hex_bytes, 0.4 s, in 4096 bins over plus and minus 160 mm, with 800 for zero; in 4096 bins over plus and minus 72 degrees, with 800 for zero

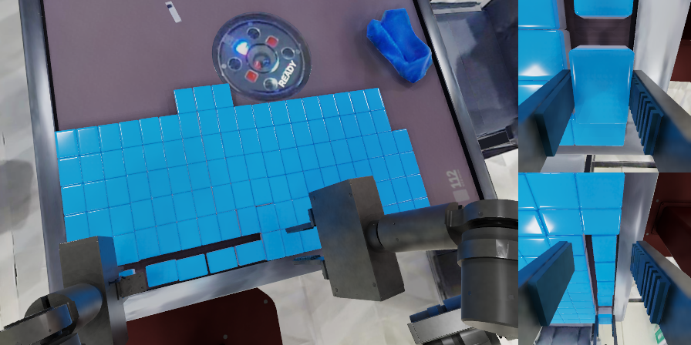R 161 528 0, -30 95 -7, 21 0 -98, 41. L -127 603 -64, -1 100 0, 23 0 -97, 36. Camera 653, 17 96 21, 98 -18 0

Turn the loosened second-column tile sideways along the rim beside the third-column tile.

80080080080080080073986380F8AA800800800FFF
